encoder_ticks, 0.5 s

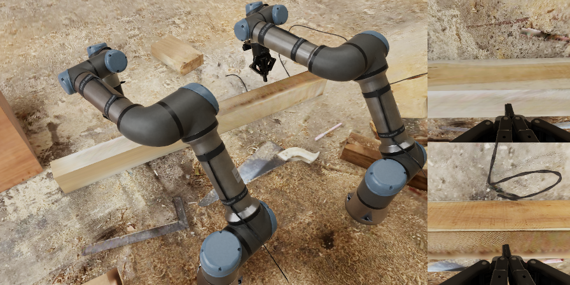R joints -75 -133 -53 -112 96 12, 651 -233 158, -46 -2 -89, 3 -100 0, 0. L joints -71 -130 -57 -110 98 15, 632 416 158, -46 -1 -89, 3 -100 0, 0. Camera -339 482 1147, 58 -27 -77, -42 -91 0
1200,540,1448,778,3145,2184,0,1236,566,1401,801,3162,2218,0

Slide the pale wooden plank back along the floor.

1170,545,1414,912,3111,2166,0,1264,557,1391,932,3140,2257,0
